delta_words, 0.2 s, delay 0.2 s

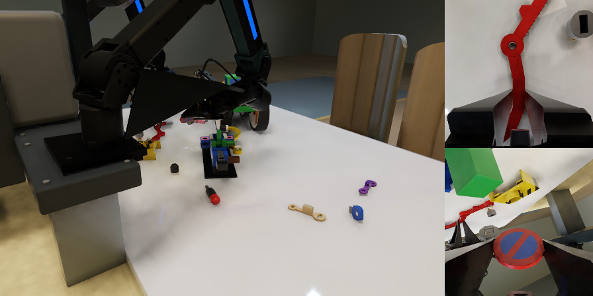R -86 250 845, -83 46 32, -49 -32 -81, 51. L -235 366 1114, 7 96 -26, -96 0 -27, 15. Camera 383, 0 37 93, 100 0 0

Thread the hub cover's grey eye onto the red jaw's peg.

R right 6 up 17 away 6 tipnear 11 cw 8 tipleft 2 close 11 L right 4 up 68 away 2 tipaway 0 close 12
